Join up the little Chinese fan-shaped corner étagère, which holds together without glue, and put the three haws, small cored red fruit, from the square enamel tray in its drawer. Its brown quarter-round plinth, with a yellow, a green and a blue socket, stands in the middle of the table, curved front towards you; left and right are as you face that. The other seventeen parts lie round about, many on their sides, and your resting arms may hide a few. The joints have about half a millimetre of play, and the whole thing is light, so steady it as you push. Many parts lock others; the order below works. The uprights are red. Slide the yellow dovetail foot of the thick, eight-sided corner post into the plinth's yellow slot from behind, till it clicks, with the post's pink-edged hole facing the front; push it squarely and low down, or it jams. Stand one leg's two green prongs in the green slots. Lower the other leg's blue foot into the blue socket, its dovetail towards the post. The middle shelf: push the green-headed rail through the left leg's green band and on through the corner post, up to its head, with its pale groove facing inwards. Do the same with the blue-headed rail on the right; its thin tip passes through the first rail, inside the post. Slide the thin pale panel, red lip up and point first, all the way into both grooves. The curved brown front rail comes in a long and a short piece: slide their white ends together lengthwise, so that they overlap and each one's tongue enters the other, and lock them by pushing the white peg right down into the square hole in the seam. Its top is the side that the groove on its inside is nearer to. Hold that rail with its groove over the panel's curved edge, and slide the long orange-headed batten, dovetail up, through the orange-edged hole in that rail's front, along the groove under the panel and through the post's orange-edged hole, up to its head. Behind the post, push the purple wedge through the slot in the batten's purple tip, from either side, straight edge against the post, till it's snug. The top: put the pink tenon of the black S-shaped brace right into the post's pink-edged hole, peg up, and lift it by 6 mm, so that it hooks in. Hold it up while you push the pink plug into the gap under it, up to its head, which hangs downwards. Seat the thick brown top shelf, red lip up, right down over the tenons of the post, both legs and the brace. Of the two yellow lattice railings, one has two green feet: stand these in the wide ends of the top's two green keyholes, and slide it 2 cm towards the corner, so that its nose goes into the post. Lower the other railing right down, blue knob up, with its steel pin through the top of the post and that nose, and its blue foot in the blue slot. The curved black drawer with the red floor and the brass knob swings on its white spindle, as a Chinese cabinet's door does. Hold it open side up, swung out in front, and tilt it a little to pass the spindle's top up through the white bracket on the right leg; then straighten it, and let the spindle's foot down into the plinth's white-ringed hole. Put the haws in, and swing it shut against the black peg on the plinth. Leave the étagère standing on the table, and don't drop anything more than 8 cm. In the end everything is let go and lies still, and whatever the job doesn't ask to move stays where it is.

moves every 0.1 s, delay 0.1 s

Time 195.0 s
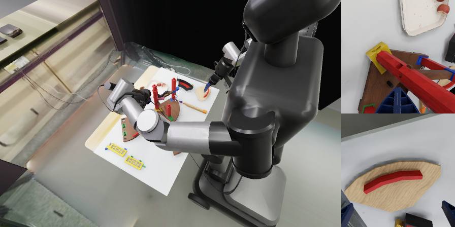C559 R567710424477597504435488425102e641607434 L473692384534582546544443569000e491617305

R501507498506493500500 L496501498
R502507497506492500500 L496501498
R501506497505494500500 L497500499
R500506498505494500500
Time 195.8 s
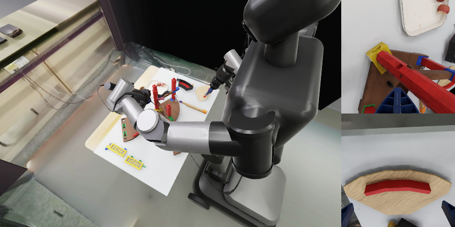C559 R567714424475596515450500414102e642613430 L473692384534582546544443569000e491617305

L497500498
L497500498
L497500498
L497500498
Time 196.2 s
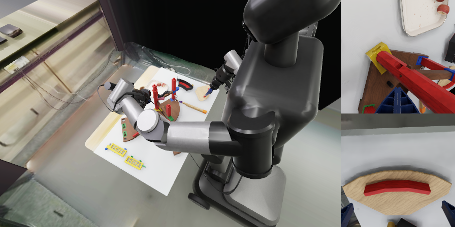C559 R567715424475596515450500414102e643614429 L473692384534582546544443569000e491617305

L498500499
L498500499
L498500499
L498500499
L498500499
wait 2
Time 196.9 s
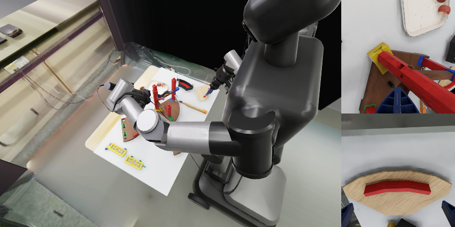C559 R567715424475596515450500414102e643614429 L473692384533582546544443569000e490617305

hold
R498507501
R497513502
R495514502
R495511502
R496506501
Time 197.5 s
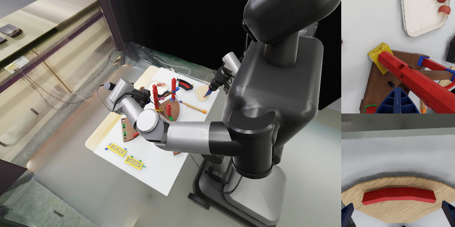C559 R567719425475596515449501414102e642617428 L473692383533582546545444570000e490617305

R497505500
R497506500
R497506500
R497506500
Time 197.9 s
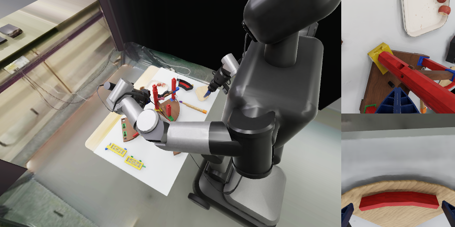C559 R566722425475596515449501414102e641619427 L473692383533583546545444570000e490617305

R497507500e501507494
R498505500e502506494
R499501500500500501460
R499500500500499500460
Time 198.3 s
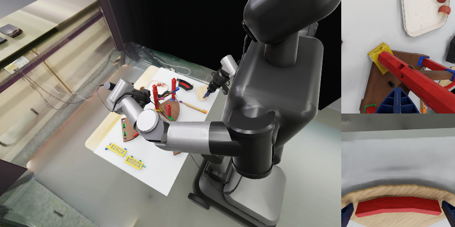C559 R565724425475596515450501414096e641622426 L473692383533583546545444570000e490617305

R499500500500499500460
R499500500500500500460
R500500500500500500460
hold
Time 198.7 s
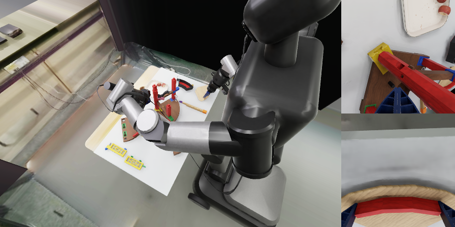C559 R565724425475596515450501413091e641621426 L473692383533583546545444570000e490617305

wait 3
R500489500 L499501502502498499500
R500478500 L498501504504496498500
R503473509 L498502509506493496500
R507474517 L498503515508491495500
R505470518501497500490 L500504512507493496500
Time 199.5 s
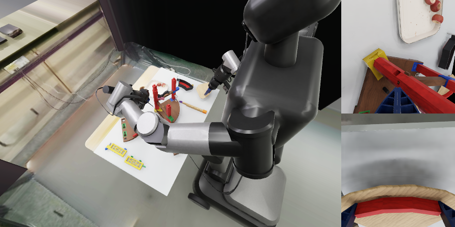C559 R567716427475596514450500414091e642615429 L471692386532578553538438569000e491618304

R499465513501495500490 L503504507505495497500
R496466510500495501490 L504503505504496497500
R487471498500494501490 L509506505502498498500
R480475488501492500490 L514509505
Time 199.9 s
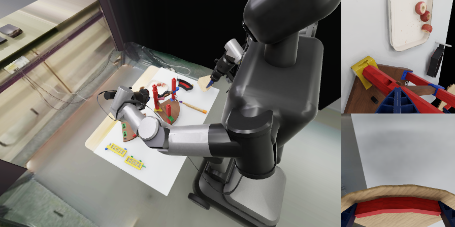C559 R567704431475596513454500411091e641601436 L472693389531573561530432567000e492622302

R474476481500491501490 L517510505
R473482479500492501490 L511507502
R472487477500493501490 L504504500
R471489473499494502490 L501502500
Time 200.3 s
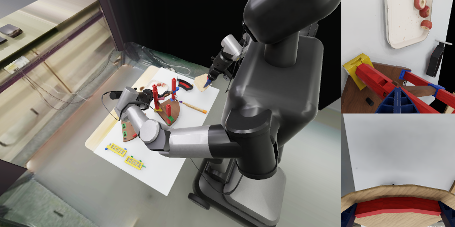C559 R558696425475596511464501407091e635603438 L476695391531573561530432566000e493624301

R470491472500494502490 L501502500
R470493472500494501490
R469494471499494501490 L501501500
R469495472499494502490e463521502 L501501500
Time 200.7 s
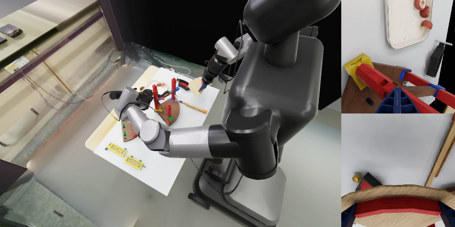C559 R548694414474596509471501404091e626615438 L476695391531573561530432566000e493624301

R471497473500495501490e460516502 L502501500
R472498475501495501490 L502502500
R470500473500496501490 L501502499
R471502473499497501490e457511496 L501502499
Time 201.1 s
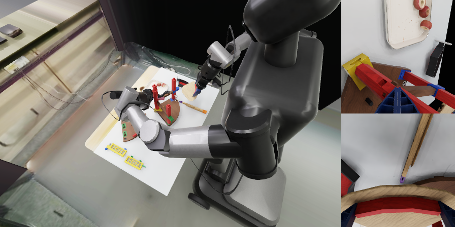C559 R537693404472596508477501403091e611623437 L476695391531573561530431566000e493624301

R471502474499497501490e456504498 L501502499
R471503476501496500490 L501502499
R471504475500497500490 L501502500
R472504476e461501491 L501502500
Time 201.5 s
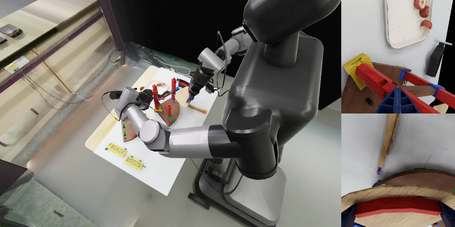C559 R526695394472596506481501402091e595627435 L476695391531573561530432566000e493624301

R483503486e472492499
R485503489501498501490
R485504489
R484504487e476494495
